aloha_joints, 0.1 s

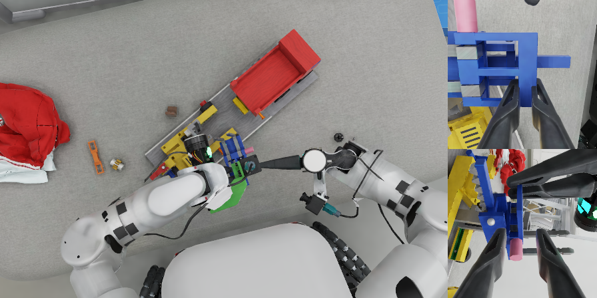R joints -35 -55 60 -3 -46 -19 -38, 230 -85 142, 15 97 -19, -2 20 98, 21. L joints -64 25 -76 -11 -58 -8 62, 231 -26 134, 6 -50 -87, -99 -12 0, 9. Camera 204 9 1023, 9 -3 -100, -22 -97 1
[-1.122, 0.438, -1.318, -0.191, -1.013, -0.136, 1.076, 0.23, -0.604, -0.961, 1.044, -0.048, -0.797, -0.326, -0.659, 0.51]

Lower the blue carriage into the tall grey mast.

[-1.122, 0.438, -1.318, -0.191, -1.013, -0.136, 1.076, 0.00, -0.612, -0.957, 1.051, -0.042, -0.805, -0.325, -0.659, 0.53]
